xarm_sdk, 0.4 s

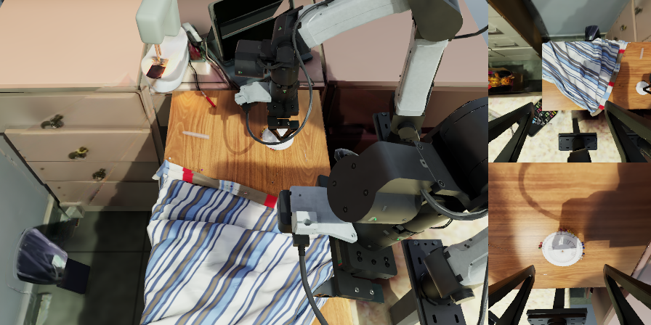R 282 -215 54, -2 -1 -100, 0 -100 1, 98. L 274 212 308, 47 -1 -88, 1 -100 1, 98. Camera 368 405 797, 0 -56 -83, -100 0 0
right.set_servo_cartesian([281.6, -215.2, 53.8, 179.4, 1.0, -0.2])
right.set_gripper_position(844)
left.set_servo_cartesian([274.4, 212.2, 307.5, 179.1, -28.3, 1.1])
left.set_gripper_position(850)

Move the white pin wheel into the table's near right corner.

right.set_servo_cartesian([286.5, -211.3, 56.8, 179.9, 0.0, -0.2])
right.set_gripper_position(846)
left.set_servo_cartesian([274.5, 212.2, 307.7, 179.1, -28.3, 1.1])
